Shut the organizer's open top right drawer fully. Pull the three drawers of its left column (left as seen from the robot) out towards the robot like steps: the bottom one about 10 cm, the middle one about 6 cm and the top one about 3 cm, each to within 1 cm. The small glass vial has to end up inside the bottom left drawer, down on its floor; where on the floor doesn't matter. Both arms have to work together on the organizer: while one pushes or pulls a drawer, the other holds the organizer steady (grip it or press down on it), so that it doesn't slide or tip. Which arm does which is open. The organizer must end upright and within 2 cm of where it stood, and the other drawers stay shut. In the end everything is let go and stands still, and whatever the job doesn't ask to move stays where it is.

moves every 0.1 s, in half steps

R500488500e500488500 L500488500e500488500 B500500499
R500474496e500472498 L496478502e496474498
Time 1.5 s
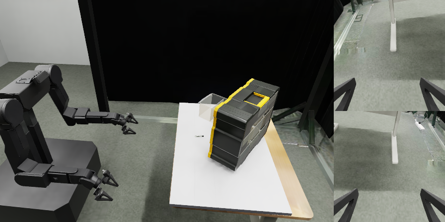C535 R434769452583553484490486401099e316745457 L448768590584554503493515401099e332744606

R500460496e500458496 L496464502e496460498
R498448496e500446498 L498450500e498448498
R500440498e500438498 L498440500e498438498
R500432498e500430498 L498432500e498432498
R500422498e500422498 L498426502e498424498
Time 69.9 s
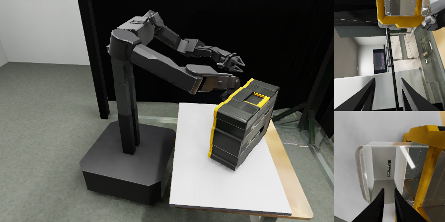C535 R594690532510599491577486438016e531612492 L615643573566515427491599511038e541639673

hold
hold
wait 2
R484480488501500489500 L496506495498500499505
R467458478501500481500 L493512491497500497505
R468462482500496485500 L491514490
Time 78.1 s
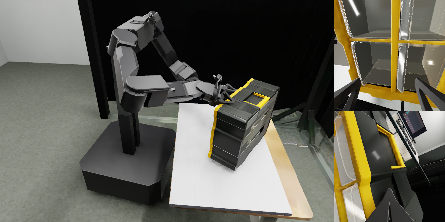C535 R580642479594533492522423440000e474602442 L599667528574478436517598486083e532667628

R480552504500500515500 L517498495
R480550504499500513500 L520496496499498498500
R480550504499498513500 L520496498
R480548504499498513500 L519500495
R480550504499498513500 L519500495
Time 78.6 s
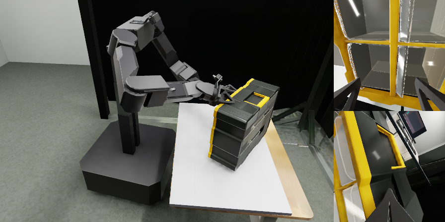C535 R580642479594533492522423440000e474602442 L601667527574478436517597486083e533666626

R480548504499498513500 L521498494
R480548504499500513500 L521498494
R480548504499500513500 L518500497
R480548504499498513500 L516500498
R481548505501498512500 L518498497
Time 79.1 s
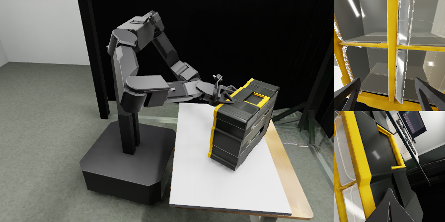C535 R580642479594533492522423440000e474602442 L603667524573478436517597486083e535665623

R480548504501498512500 L518498497
R480548504499498513500 L518496497
R480550502500500515500 L516498498
R480550504499500513500 L518500499
R480548504501500512500 L516498499
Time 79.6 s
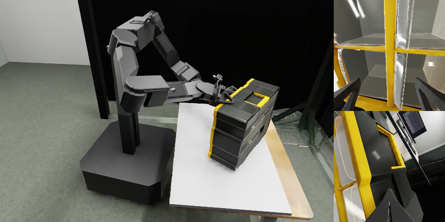C535 R580642479594533492522423440000e474602442 L604667523573477436518597486083e535664621

R480548504501498512500 L519496501
R481550505499498513500 L500500500500500500500
R480550504500500515500
R480550504500500515500 L499498502
R480548504501498512500 L501500504
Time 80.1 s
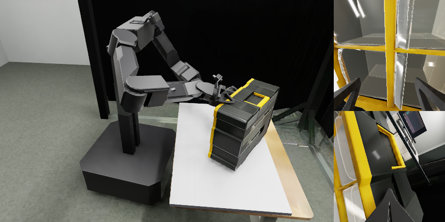C535 R580642479594533492522423440000e474602442 L604667523573477436518597486083e535664621

R481546505501498512500 L502498506
R480548504499500513500 L500496508
R480546504501498512500 L501494510
R481546505501498512500 L499494511
R480546504499500513500 L499496511
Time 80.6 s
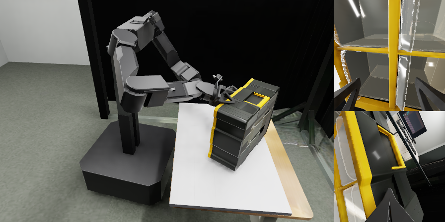C535 R580642479594533492522423440000e474602442 L604666522573477436518597485083e535664621

R480548504499500513500 L501500510
R480548504501498512500 L510498520500496500486
R480548504501498512500 L516492529502494499486
R480548504499500513500 L515480525502496499476
R480550502499500513500 L515468523499498496485
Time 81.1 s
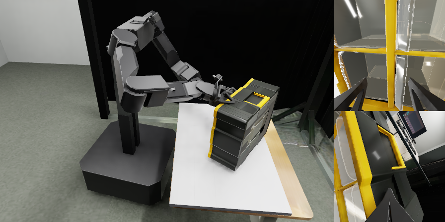C535 R580642479594533492522423440000e474602442 L603667522573481435515598489059e535664622

R480550504499500513500 L514468519496498495492
R480552504499500513500 L515462517494498493500
R480552504499498513500 L515462517494498493500
R480552504502498514500 L515464517494498493500
R480552502500500515500 L510468520494496493500
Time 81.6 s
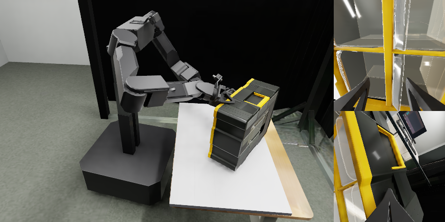C535 R580642479594533492522423440000e474602442 L603668523573482435514598489055e535665623

R480552502499500513500 L505472524494498493500
R480552502499500513500 L493478533496498493500
R480552502499500513500 L486482539496498493500
R480552502500500515500 L479484543496498493500
R480552502500500515500 L478488540496498495500
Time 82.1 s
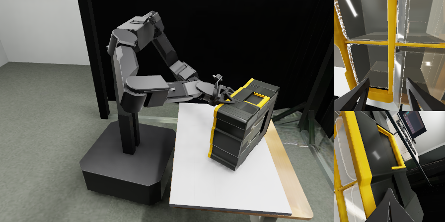C535 R580642479594533492522423440000e474602442 L599668528574480435515598487056e532667628

R480552502499500513500 L482490532
R480550502499500513500 L485490527
R480550502499498513500 L488492524
R480550502499500513500 L490492522
R480550502500500515500 L491494521
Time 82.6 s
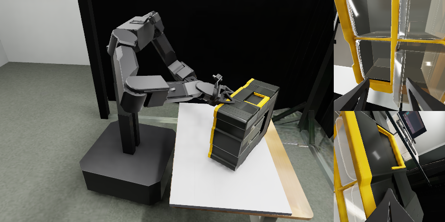C535 R580642479594533492522423440000e474602442 L595668532574479435515598486056e530668633

R480550502500500515500 L493494519
R480550502499500513500 L493496519
R480548502499498513500 L493498519
R480548502499498513500 L495498518
R480546502499500513500 L498498515
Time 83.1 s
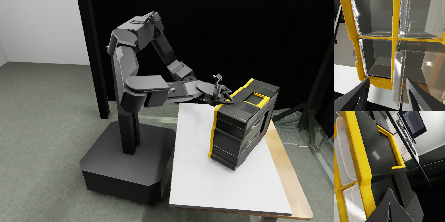C535 R580642479594533492522423440000e474602442 L593668533573479436516598486056e528669635

R480546502499500513500 L501498510
R480546502499500513500 L501498510
R480546502499500513500 L501498510
R480544502499498513500 L500500500500500500500
R480544502499498513500 L500500500
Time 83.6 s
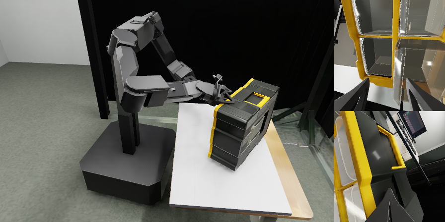C535 R580642479594533492522423440000e474602442 L593668534573478436516598486056e528669636

R480542502499500513500
R480542502499500513500
R480540502499498513500
R480540504501498512500
R480540504501500512500
R480538504501500512500
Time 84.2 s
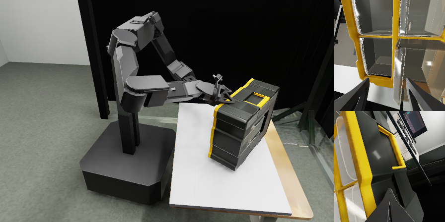C535 R580642479594534492523423440000e474602442 L593668534573479436516598486056e528669636

R480538502499498513500
R480538502499498513500
R482538503501498510500
R483536505501500510500
R482538503501500510500
